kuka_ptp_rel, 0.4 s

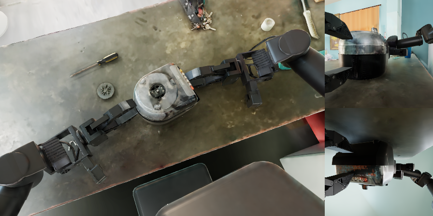R joints -34 -55 39 -79 59 -68 -30, 402 -126 59, 14 99 -3, 0 3 100, 48. L joints -16 64 -36 -109 -44 -40 13, 369 59 68, 29 -95 -5, -1 5 -100, 65. Camera 167 39 653, 28 -10 -96, -33 -95 0

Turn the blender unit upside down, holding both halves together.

R: PTP_REL {A1 0.32, A2 0.01, A3 -0.19, A4 -0.23, A5 0.86, A6 0.27, A7 -1.01}
R: GRIP(40.3)
L: PTP_REL {A1 0.33, A2 0.58, A3 0.22, A4 -0.17, A5 0.02, A6 -0.10, A7 0.35}
L: GRIP(54.8)
